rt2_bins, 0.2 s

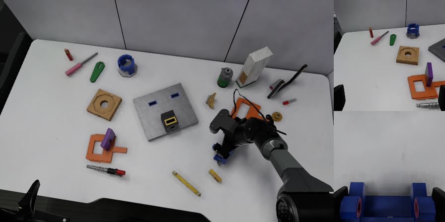R 368 -194 48, 14 23 -96, 87 -49 1, 86. L 115 311 276, 89 2 -46, -2 -100 -7, 100. Camera 101 -46 870, 38 6 -92, 16 -99 0

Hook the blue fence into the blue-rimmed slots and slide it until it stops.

0 128 128 128 128 128 128 141 128 128 128 128 128 128 0
